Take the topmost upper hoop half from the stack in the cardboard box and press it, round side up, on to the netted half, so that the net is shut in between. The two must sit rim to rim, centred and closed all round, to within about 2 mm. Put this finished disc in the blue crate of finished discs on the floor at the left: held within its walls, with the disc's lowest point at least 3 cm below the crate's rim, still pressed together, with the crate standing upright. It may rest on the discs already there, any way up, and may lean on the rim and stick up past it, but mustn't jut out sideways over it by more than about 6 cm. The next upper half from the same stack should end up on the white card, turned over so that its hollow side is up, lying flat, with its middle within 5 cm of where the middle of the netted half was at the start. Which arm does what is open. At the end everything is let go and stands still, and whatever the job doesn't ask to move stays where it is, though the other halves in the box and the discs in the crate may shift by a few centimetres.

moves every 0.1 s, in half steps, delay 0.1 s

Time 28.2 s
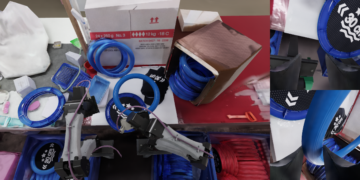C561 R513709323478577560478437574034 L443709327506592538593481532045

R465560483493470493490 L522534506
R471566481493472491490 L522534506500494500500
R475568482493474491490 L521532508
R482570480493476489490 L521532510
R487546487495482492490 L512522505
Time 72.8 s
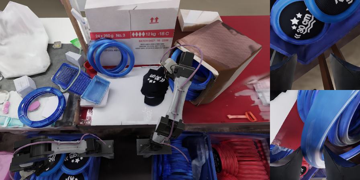C561 R572680366516585551567453557036 L354774264480598498430487570062

R459498458508494503490 L516446552513516507500
R454500452506492503490 L519436560515518507500
R463498463506494503490 L508448549513516507500
R465498461506492503490 L508450549513516509500
R464504457504490500490 L515450556513518509500
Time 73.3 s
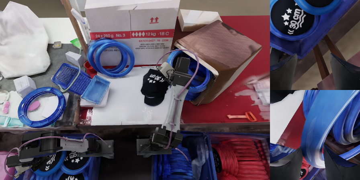C561 R566679360515582555565450558036 L355760272471596504437477574062

R456506450504488500490 L519438564515520511500
R465500461506490501490 L512452551513518509500
R465502459506488499490 L512452551513518509500
R462508457504486498490 L519452558513520507500
R454512450504482496490 L522442566513522509500
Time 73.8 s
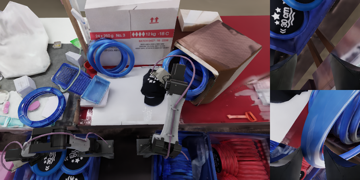C561 R559680352512581557561449561036 L357748281464593512446469578062

R465506459504486496490 L515454554511518509500
R457508464508484501490 L519456554513520509500
R445514467512480505490 L529458557513522507500
R431518464513478507490 L534448567515524509500
R444512471511482507490 L525458554513520507500
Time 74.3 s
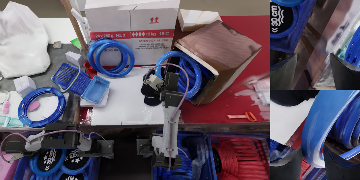C561 R549680346505577564553444564036 L359736291456587520458460582062

R451512484511490513490 L529462557514522505500
R454518494512494519490 L539466562514526503500
R448522496512494525490 L544458572516530505500
R459518492508496523490 L533468557514524505500
R460514497508498525490 L537472557514526503500
